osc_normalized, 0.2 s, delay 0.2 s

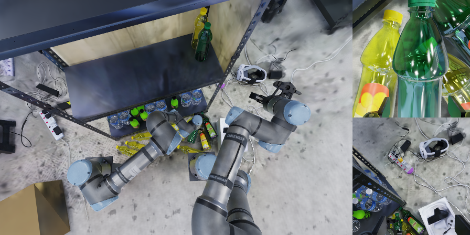R 302 -578 840, 48 -8 -87, -41 -90 -14, 87. L 324 -332 97, 0 -5 -100, -38 -92 4, 77. Camera 3 -151 1677, 26 -1 -97, -4 -100 0

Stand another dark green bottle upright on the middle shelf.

[0.000, 0.000, 0.000, 0.000, 0.000, 0.000, -0.99, 0.000, -0.005, -0.024, 0.000, 0.000, 0.000, -0.77]
